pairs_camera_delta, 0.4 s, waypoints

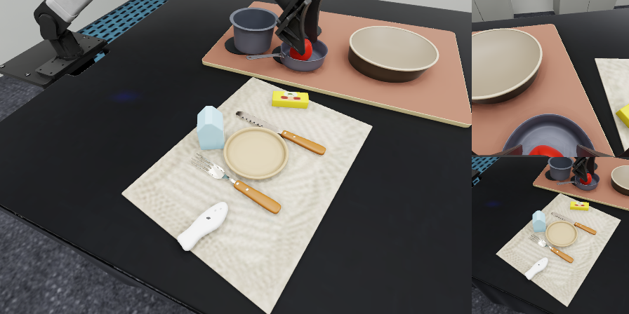R 178 -283 586, 70 70 14, -58 67 -47, 66. Camera 374, -2 -58 -81

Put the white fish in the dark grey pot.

position x=-23 y=-17 z=-70 rotation rx=-0.1 ry=+0.4 rz=-0.4 grip=-1
